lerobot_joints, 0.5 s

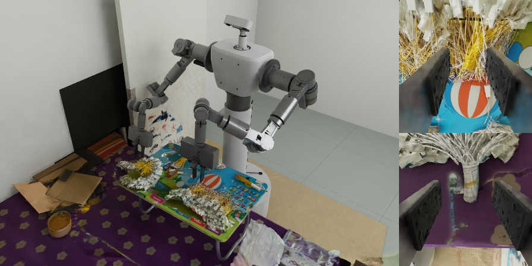R joints 117 -61 -106 -91 33 97 10, 434 -416 88, 23 2 -97, 9 -100 0, 45. L joints -152 -90 137 -76 -43 116 -59, 612 243 410, 7 1 -100, 13 -99 0, 31. Camera 1498 1049 1466, -61 -55 -56, -67 74 0
{"right_j1.pos": 117.3, "right_j2.pos": -61.1, "right_j3.pos": -106.4, "right_j4.pos": -90.9, "right_j5.pos": 32.7, "right_j6.pos": 96.5, "right_j7.pos": 10.5, "right_grip.pos": 48, "left_j1.pos": -152.1, "left_j2.pos": -90.2, "left_j3.pos": 137.1, "left_j4.pos": -75.6, "left_j5.pos": -42.7, "left_j6.pos": 115.8, "left_j7.pos": -59.2, "left_grip.pos": 33}

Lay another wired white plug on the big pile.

{"right_j1.pos": 118.2, "right_j2.pos": -61.3, "right_j3.pos": -106.5, "right_j4.pos": -90.2, "right_j5.pos": 32.7, "right_j6.pos": 97.2, "right_j7.pos": 10.3, "right_grip.pos": 46, "left_j1.pos": -138.1, "left_j2.pos": -98.8, "left_j3.pos": 131.6, "left_j4.pos": -85.9, "left_j5.pos": -28.8, "left_j6.pos": 124.8, "left_j7.pos": -70.8, "left_grip.pos": 32}
